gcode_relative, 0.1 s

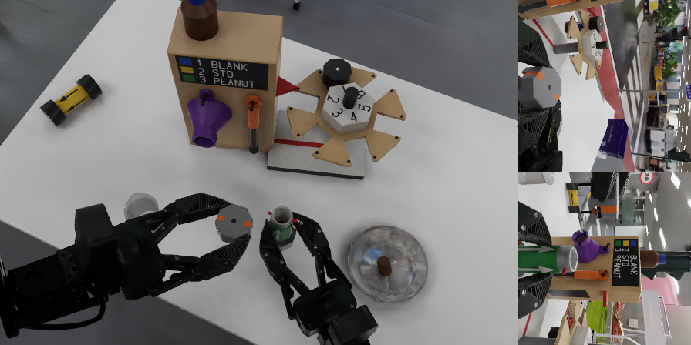R 399 77 138, 64 77 -2, 77 -64 1, 32. L 346 118 211, 76 -58 -29, -61 -79 1, 46. Camera 158 -4 826, 39 19 -90, 43 -90 0

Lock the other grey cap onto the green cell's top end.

T1 G91 G1 X0.0 Y0.0 Z0.0 A0.0 B0.0 C0.0 S19.6
T2 G91 G1 X6.6 Y-7.0 Z-1.4 A0.2 B0.0 C-0.9 S33.7
